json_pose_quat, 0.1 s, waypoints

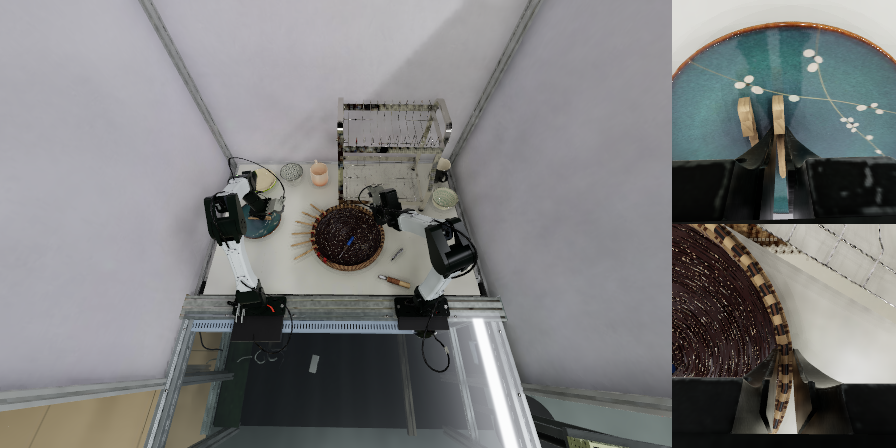R 378 -163 56, 63 26 -73, 44 -90 6, 14. L 396 356 25, -1 -28 -96, -100 6 0, 7. Camera -190 -4 979, 50 2 -87, 1 -100 -2
{"right": {"position": [0.378, -0.163, 0.056], "rotation": [0.054, -0.905, -0.220, -0.361], "gripper": 0.014}, "left": {"position": [0.396, 0.356, 0.025], "rotation": [0.101, 0.678, -0.722, 0.097], "gripper": 0.007}}

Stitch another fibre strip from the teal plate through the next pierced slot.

{"right": {"position": [0.367, -0.167, 0.043], "rotation": [0.055, -0.915, -0.218, -0.335], "gripper": 0.000}, "left": {"position": [0.388, 0.352, 0.071], "rotation": [0.107, 0.677, -0.722, 0.089], "gripper": 0.000}}
